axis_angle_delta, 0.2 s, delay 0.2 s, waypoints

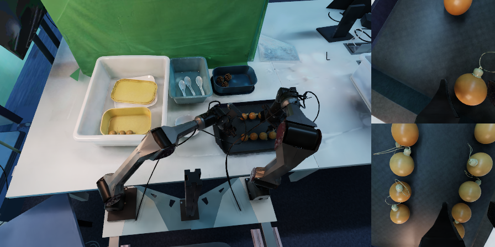R 253 -394 88, -1 0 -100, -98 -20 1, 51. L 283 -227 32, 20 -40 -90, -87 -49 2, 51. Camera -179 15 893, 51 -3 -86, -7 -100 -1

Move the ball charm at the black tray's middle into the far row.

right position: 0.0 0.0 0.1; rotation: -0.57 0.82 0.08 0.3; gripper: 5.1
left position: 0.0 0.0 0.5; rotation: -0.18 -0.78 -0.60 1.3; gripper: 5.2
